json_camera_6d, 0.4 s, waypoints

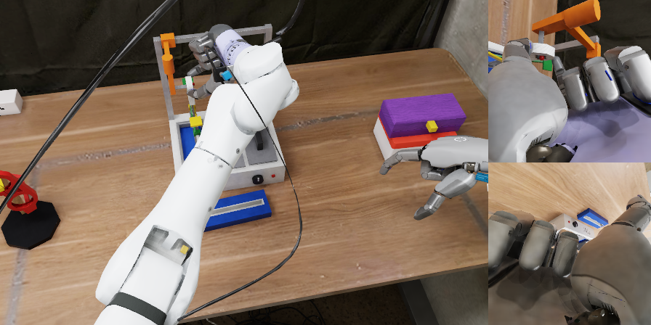R 304 57 835, -39 69 61, 38 73 -57, 92, tips -76 -107 229, -76 -218 230, -30 -142 132, -9 -145 128, 10 -152 121. L -109 -161 899, -86 30 41, -5 -85 52, 33, tips -57 151 216, -57 198 218, -24 158 120, -4 160 116, 15 165 107. Camera 885, 0 -61 -79
{"right": {"position": [0.304, 0.057, 0.835], "rotation": [0.838, -0.011, 0.546, 0.381, 0.728, -0.571], "gripper": 0.092, "thumb": [-0.076, -0.107, 0.229], "index": [-0.076, -0.218, 0.230], "middle": [-0.030, -0.142, 0.132], "ring": [-0.009, -0.145, 0.128], "little": [0.010, -0.152, 0.121]}, "left": {"position": [-0.109, -0.161, 0.899], "rotation": [-0.511, -0.429, -0.745, -0.048, -0.851, 0.523], "gripper": 0.033, "thumb": [-0.057, 0.151, 0.216], "index": [-0.057, 0.198, 0.218], "middle": [-0.024, 0.158, 0.120], "ring": [-0.004, 0.160, 0.116], "little": [0.015, 0.165, 0.107]}}

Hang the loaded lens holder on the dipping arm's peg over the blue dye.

{"right": {"position": [0.304, 0.057, 0.835], "rotation": [0.838, -0.014, 0.545, 0.381, 0.730, -0.567], "gripper": 0.095, "thumb": [-0.077, -0.107, 0.229], "index": [-0.076, -0.217, 0.230], "middle": [-0.030, -0.142, 0.132], "ring": [-0.009, -0.144, 0.128], "little": [0.010, -0.152, 0.121]}, "left": {"position": [-0.121, -0.157, 0.901], "rotation": [-0.513, -0.427, -0.745, -0.049, -0.851, 0.522], "gripper": 0.000, "thumb": [-0.057, 0.151, 0.216], "index": [-0.057, 0.197, 0.218], "middle": [-0.025, 0.158, 0.120], "ring": [-0.004, 0.160, 0.116], "little": [0.015, 0.165, 0.107]}}
